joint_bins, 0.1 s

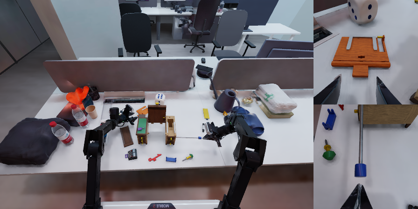R joints -17 121 97 -79 -44 -110, 385 -296 91, 4 71 -70, 100 -5 0, 0. L joints 0 141 102 6 44 25, 615 180 44, 59 -70 -40, -76 -65 1, 50. Camera -57 29 865, 69 -2 -72, -2 -100 1

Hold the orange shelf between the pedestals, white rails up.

128 128 128 128 128 128 0 127 134 136 125 129 130 145
